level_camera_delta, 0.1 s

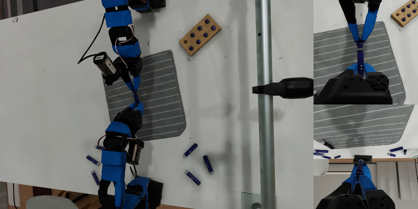R -252 542 10, 0 54 -84, 100 0 0, 5. L -254 565 -43, 1 84 54, 100 -2 0, 11. Camera 665, -34 94 -7, 94 34 0

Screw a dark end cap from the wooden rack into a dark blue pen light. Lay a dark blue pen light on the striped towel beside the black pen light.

R500504495500500500495 L500500500500500500489
